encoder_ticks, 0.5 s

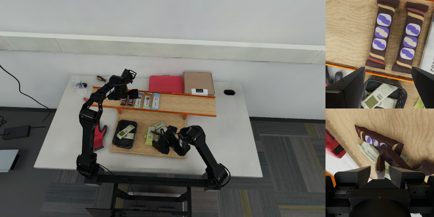R joints 51 135 36 56 10 -36, 278 -47 87, 59 44 -67, -80 27 -53, 38. L joints -16 129 103 -56 -8 -25, 458 231 241, 20 8 -98, 17 -98 -5, 55. Camera -164 -39 1213, 51 1 -86, 7 -100 3
2625,3586,2455,2691,2165,1637,38,1868,3514,3224,1414,1954,1767,55

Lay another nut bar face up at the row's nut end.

2624,3593,2456,2698,2164,1636,6,1808,3516,3229,1331,1926,1607,54
